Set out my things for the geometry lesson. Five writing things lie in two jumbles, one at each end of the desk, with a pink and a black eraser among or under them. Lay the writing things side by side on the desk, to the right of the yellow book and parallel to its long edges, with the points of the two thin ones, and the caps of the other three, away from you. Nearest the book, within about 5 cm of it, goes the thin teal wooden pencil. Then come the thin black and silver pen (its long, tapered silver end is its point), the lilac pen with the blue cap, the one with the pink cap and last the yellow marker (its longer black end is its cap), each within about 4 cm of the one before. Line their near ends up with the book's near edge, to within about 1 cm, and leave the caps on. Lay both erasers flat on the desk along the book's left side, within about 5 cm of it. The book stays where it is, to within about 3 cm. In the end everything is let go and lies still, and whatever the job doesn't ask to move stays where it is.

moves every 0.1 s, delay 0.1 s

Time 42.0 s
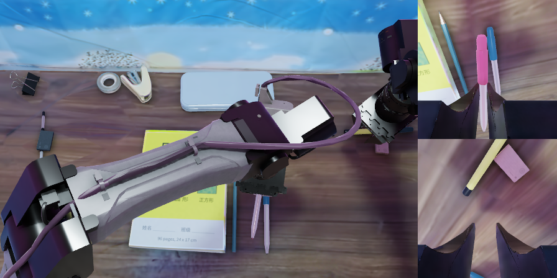C565 R573665334520596520560504420025 L519662304515596525598490482008

R519503518500530496500 L522516496500489503493
R518503519500531496500 L521520497500490502493
R519504519501531496500 L520523497500490502493
R517510518501527496500 L512526499500492503493
R515514515501523496500 L505528500500494503493
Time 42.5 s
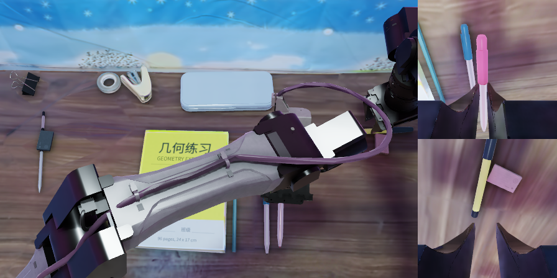C565 R579665339528595510524503403025 L529664301513596527599489493008

R512515511500517497500 L501526502500496503493
R509514507499511497500 L498525502500497504493
R507513506499507497500 L494527500499498505493
R506513505499504497500 L494528499499498506493
R505515504498502498500 L493528499499498506493
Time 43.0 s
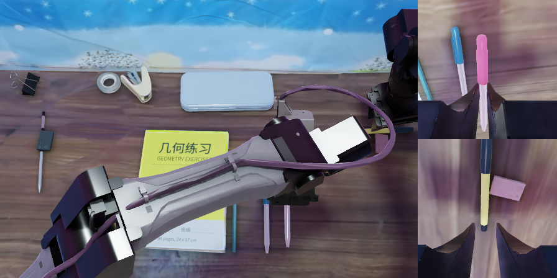C565 R581669341531595506508503400025 L532666301514595528599487495008

R505517503498502498500 L494527499499498506493
R505519501497501498500 L493528499499498506493
R505518498496501498500 L493527499499498506493
R505517496495501498500 L493527498499499506493
R505515496495501498500 L494525498499499506493
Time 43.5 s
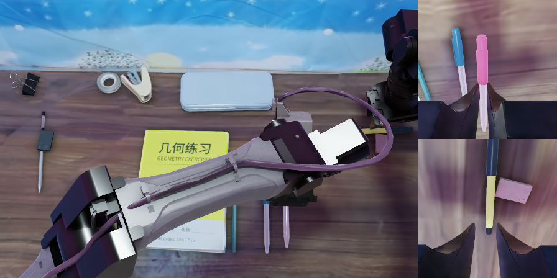C565 R582670343531595508507506400025 L531667301514595528599487496008

R504515497496501498500 L494524498499499506493
R504515497496501498500 L494524498499499506493
R504515497496501498500 L494524498499499506493
R504512497496501498500 L494521499499499505493
R503506498498501498500 L496514499499499503493
